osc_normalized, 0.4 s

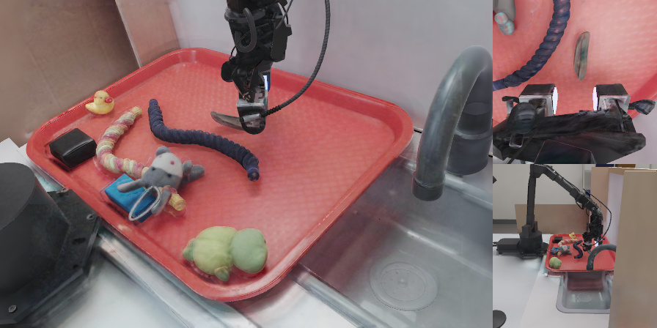R 282 -59 52, -2 -1 -100, 77 64 -2, 36. Camera 16 -388 323, 44 62 -65, 71 -68 -18

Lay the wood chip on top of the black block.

[0.001, 0.003, -0.035, 0.000, 0.000, 0.000, -0.31]
